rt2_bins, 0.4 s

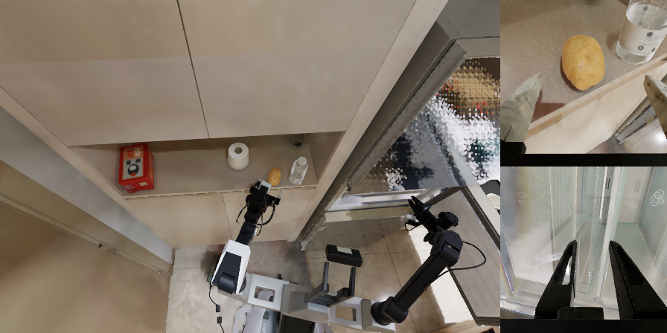R 520 -464 146, 88 43 -20, 18 10 98, 30. L 358 252 340, 92 -26 -30, -27 -96 0, 100. Camera -123 249 1311, 50 10 -86, 19 -98 0

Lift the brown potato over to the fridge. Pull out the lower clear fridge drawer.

0 129 125 124 129 129 131 178 129 134 123 128 128 128 1
